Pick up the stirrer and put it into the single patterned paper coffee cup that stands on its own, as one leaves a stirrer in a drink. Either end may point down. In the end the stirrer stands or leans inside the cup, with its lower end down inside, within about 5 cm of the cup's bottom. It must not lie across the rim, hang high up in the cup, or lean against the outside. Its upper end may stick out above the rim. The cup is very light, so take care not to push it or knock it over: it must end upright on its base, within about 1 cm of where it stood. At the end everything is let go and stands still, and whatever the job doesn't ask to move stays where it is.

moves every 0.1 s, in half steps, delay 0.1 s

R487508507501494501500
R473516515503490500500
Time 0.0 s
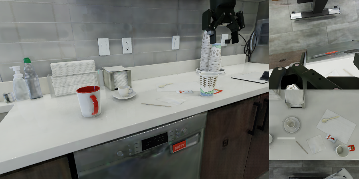C517 R577507381505597475404498473088e597424283

R437536532507476502500
R406556546510464502500
R383574557511454503493
R375584562511448503492
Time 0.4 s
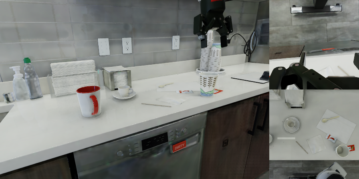C517 R568511385507598480407498462087e595424286

R375588565511446506489
R377588568511444506494
R381586572512442508491
R383586574512442508494
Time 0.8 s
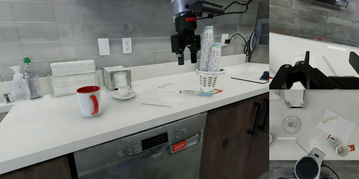C517 R548524393508599488421499439074e589425296

R383588574512440508493
R383590574511440509500
R386590574512438510500
R388592574512438510500
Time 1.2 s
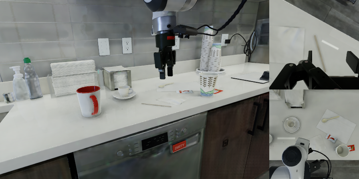C517 R528540402504600496445499416066e580430308

R403580566510454507500
R417570558507468504500
R440548547504482502500
R458530539503488500500
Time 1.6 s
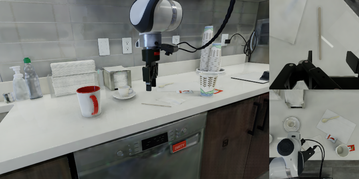C517 R516551408500600500461500408066e574435317

R476512530503492500500
R488502522504494499500
R494496517
R498494513
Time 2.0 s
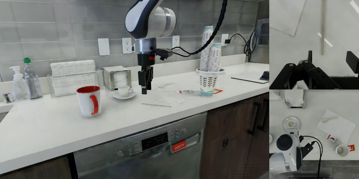C517 R512554411500600500463500407066e571438321

R497496511
R498496510
R498498507
R498500507
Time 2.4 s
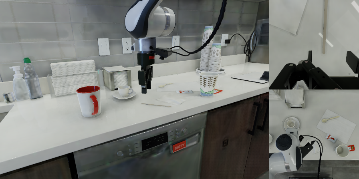C517 R512554412500600501464501407066e571438321

R498502504
hold
hold
hold
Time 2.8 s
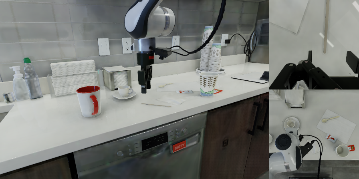C517 R512554412501600501465501406066e571439321

hold
hold
hold
R497510500500502500482
R493520501500502500482
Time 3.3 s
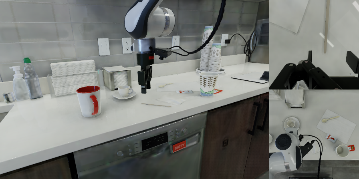C517 R512554413501600501465501406063e571439322

R491542503500502500461
R490558504500502500471
R491564503499502499476
R496560501499502499486
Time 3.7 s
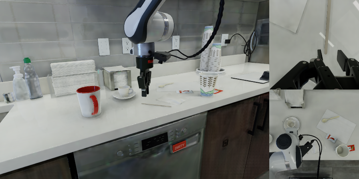C517 R511559413500600501466501406030e570441323

R497544503
R497528503
R497512503
hold
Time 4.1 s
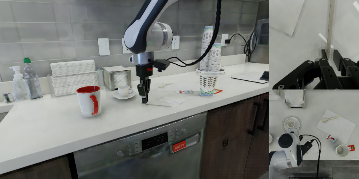C517 R510566413501600501466501406020e568443326

hold
hold
hold
hold
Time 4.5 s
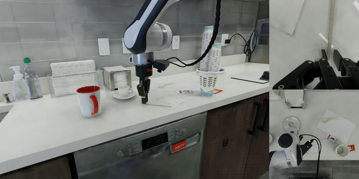C517 R510567413501600501466501406020e568444326

hold
R501502499
R501506499
R501508499
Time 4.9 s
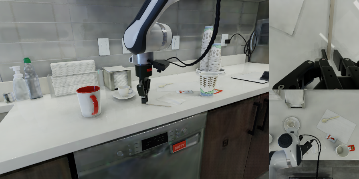C517 R510567413501600501465501406020e567444327

R501510499
R501512499
R501512499
R500512500
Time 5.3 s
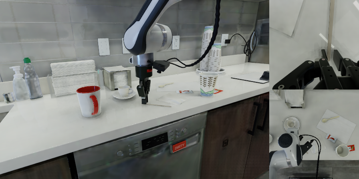C517 R510568413501600501465501407020e567444327

R500512500
R500512500
R501512499
R503512500
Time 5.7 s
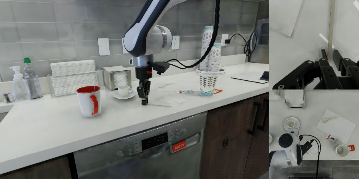C517 R510569413501600501465501407020e567445327

R503512500
R501514499
R501516499
R501520499
R500500500
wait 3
R500504500
R500508500
R500508500500500500479
R500508500500500500479
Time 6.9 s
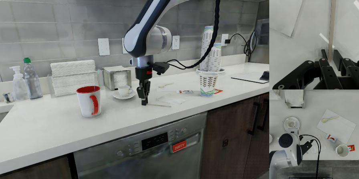C517 R510569413501600501465501407017e567445327

R500510500500500500482
R500510500500500500493
R503506497
R504506496
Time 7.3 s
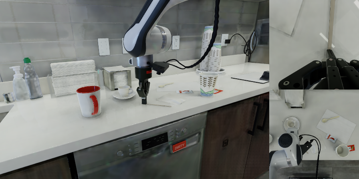C517 R510569414501600501465501406000e567445327

R504506496
R504506496
R504506496
R504506496
R504506496
R504506496
R504498496
R504490496
R507490496
R510490493
R510490493497500500521
R510490493497500500521
R510490493497500500518
R510490493497500500508
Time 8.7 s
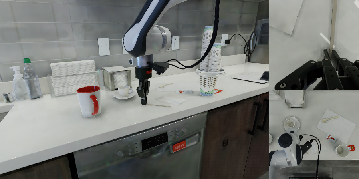C517 R510569414501600501464501407021e567445327

R509490492
R507490493
R507490493
R504490493
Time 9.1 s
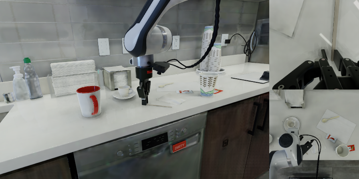C517 R511569413501600501464501407021e567445327

R502490496
R497492497
R496494498
R496498498
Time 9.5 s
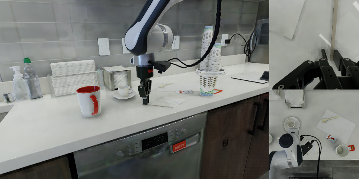C517 R511568413502600500464501407021e568444327

R496500498
R496502498
R496502498
hold
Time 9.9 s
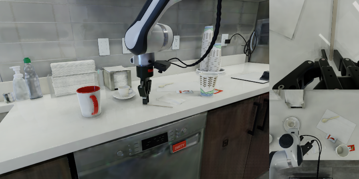C517 R511567413501600500465501406021e568444326

hold
hold
R499504499
R497506494
R496508496
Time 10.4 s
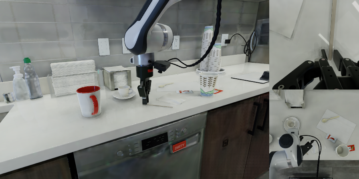C517 R511567412501600500465500406021e568444326

R496510496
R497510500
R497512503
R496512504
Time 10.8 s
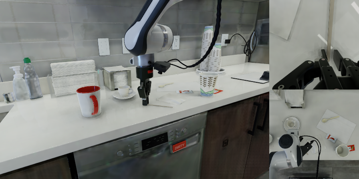C517 R511568411501600499465499406021e568444326

R496514507
R494516508
R494518508
R493518510
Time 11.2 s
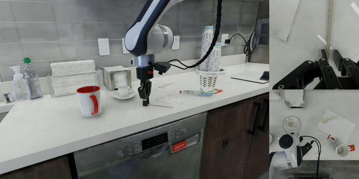C517 R511569410502600499465499406021e568444326

R493520510
R493522510
R493524510
R493528510
R493530510
R500500500500500500500
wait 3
R500506500
R500510500
R500510500500500500479
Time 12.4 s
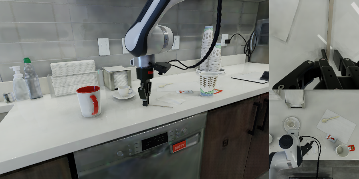C517 R511569410501600499465499406021e568444326

R500510500500500500479
R500512500500500500482
R500512500500500500493
R500510500500500500495
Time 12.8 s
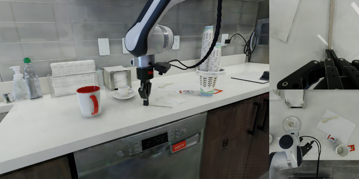C517 R511569410501600499465499406005e568443326

R500510500500500500495
R500510500500500500495
R500510500
R500510500
R500510500
R500510500
R500510500
R501496501
R501482501
R514444509504500510495
R525404515508500520495
R548360529516500537495
R570330534522500550495
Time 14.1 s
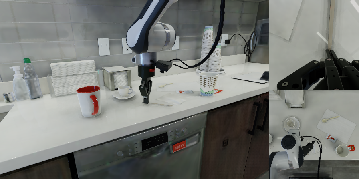C517 R513563413493600500465498406005e572440323

R596324533526502558495
R613330531529502558495
R623348530530500559495
R626362530532500558495
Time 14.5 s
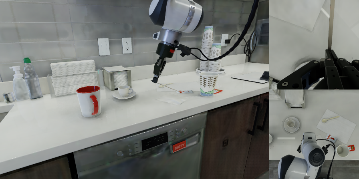C517 R525542420466593510464497407005e582432313

R630378534531500556495
R636386537529500555495
R639396540526498555495
R641402546526496555495
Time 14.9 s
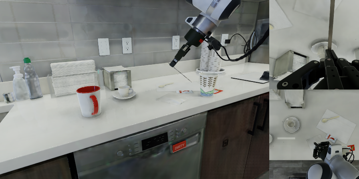C517 R546526426440577523462499407005e590427305

R641416552525496553495
R638426560524496549495
R618446565521496540495
R599464566516494532495
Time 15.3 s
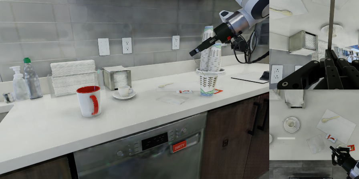C517 R569515431423555532461499408005e597428306

R564480558512494522495
R541486550508494514495
R516486537505494509495
R502482526504494504495
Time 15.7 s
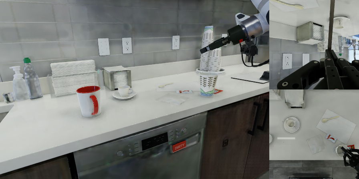C517 R582515438417544535461499408005e601431314

R498478518504494502495
R497478514504494502495
R497478511504494502495
R498480510501494501495
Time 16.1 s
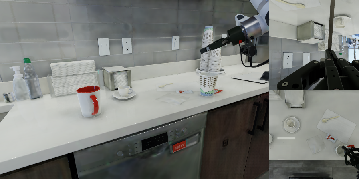C517 R582514439417543535461500408005e601431315

R500486508
R501494507
hold
hold
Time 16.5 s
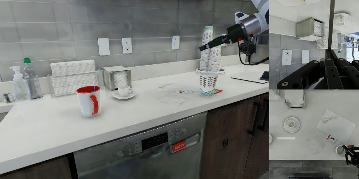C517 R581511440416542534463501407005e601432316

R499504499
hold
R499500496
R502498496
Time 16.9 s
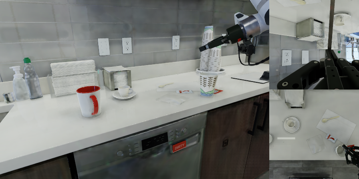C517 R581512440416542533464501407005e601432317

R502498496
R502498496
hold
hold
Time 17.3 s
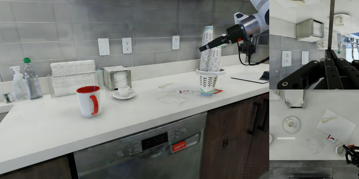C517 R581512440416542533464500407005e601432317

R502512496
R503524494
R507556493
R512586492
R514608492
R516616493
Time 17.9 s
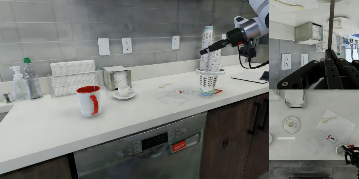C517 R582518439416543532464498407005e602433319

R516604499507502502495
R514588503508504503495
R512562508508506503495
R510542507507506502495
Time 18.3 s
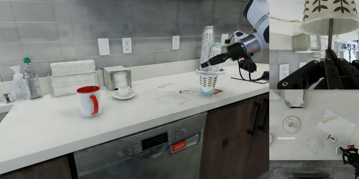C517 R584533437415544530466497406005e603437325

R508522509508506500495
R505510509508506500495
R505504512508506500495
R505504512508506500495
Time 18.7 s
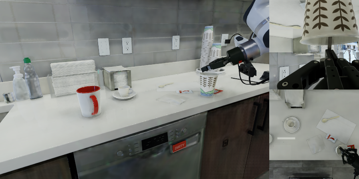C517 R584537437415544530466497406005e603438327

R505504512508506500495
R505504512508506500495
R503504506507504502495
R501506501
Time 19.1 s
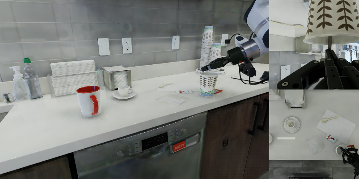C517 R585537438416543533464500407005e603438327

R500504500
hold
hold
hold
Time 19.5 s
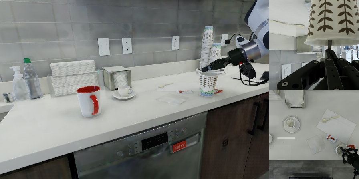C517 R585537438416542534463501407005e603438327

R499500499499500499526
R500500500499500499526
R500498500499500499524
R500498500499500501515
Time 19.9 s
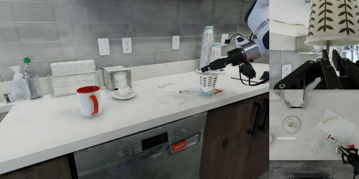C517 R585537438416542534463501407025e603438327

R500498500499500501505
hold
hold
hold
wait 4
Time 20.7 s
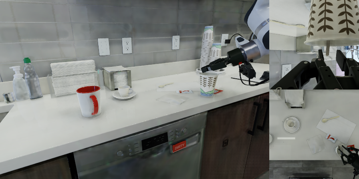C517 R585537438416542534463501407031e603438327

R509490495500500500509
R517480492500500500509
R539454483500500500530
R556430475500498500523
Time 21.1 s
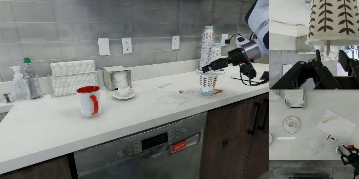C517 R586537438416542534462500407042e604438327

R563408468499498499539
R564396466499496499529
R545410469500496497526
R526430473499496496517
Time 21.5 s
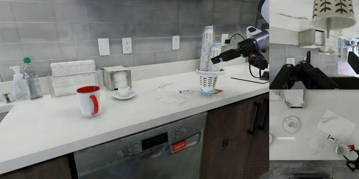C517 R596523436416541535462501408080e605435322

R509462481497496497508
R499484484497496497500
R498498486497496497500
R498504486497496497500
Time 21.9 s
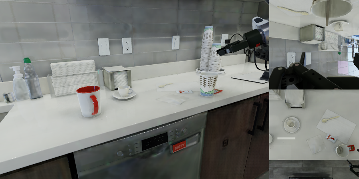C517 R598518435416541536461501408088e606433318

R498504486497496497500
R498504486497496497500
R498502489
R497500491
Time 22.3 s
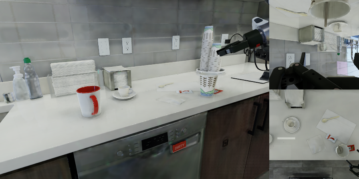C517 R598518434416542534462501407088e606433318

R499498493
R499496496
R499496499
hold
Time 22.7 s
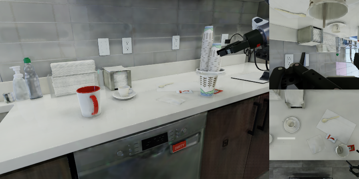C517 R598519434416542533463500407088e606433318

hold
hold
hold
hold
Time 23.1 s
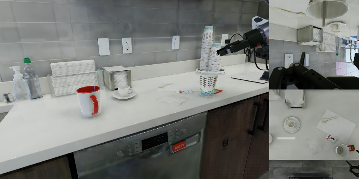C517 R597518433416542533463500407088e605433318

hold
hold
hold
hold
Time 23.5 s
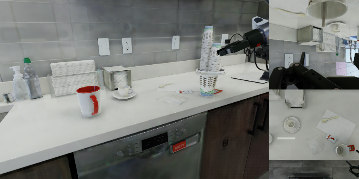C517 R597518433416542533463500407088e605433318

hold
hold
hold
hold
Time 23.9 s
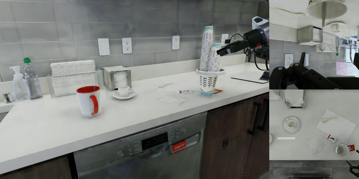C517 R597518433416542533463500407088e605433318

hold
hold
hold
hold
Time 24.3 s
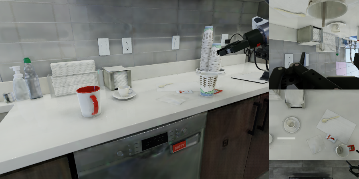C517 R597518433416542533463500407088e605433318

done
